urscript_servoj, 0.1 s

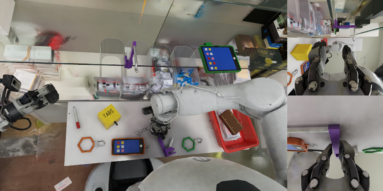R joints 1 -83 -44 -81 52 41 51, 240 -76 17, -41 -12 -90, 27 -96 1, 16. L joints 70 -14 -35 -75 -88 -46 -62, 383 364 242, 57 -82 0, 0 0 100, 36. Camera 139 197 855, 34 -23 -91, -7 -97 22
servoj([0.0132, -1.4481, -0.7673, -1.4105, 0.8991, 0.7212, 0.8858]) # right
rq_move(221) # right
servoj([1.2191, -0.2371, -0.6182, -1.3168, -1.5355, -0.7942, -1.0900]) # left
rq_move(178) # left

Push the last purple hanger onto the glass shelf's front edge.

servoj([0.0615, -1.4235, -0.7526, -1.4804, 0.9054, 0.7439, 0.8795]) # right
rq_move(255) # right
rq_move(176) # left
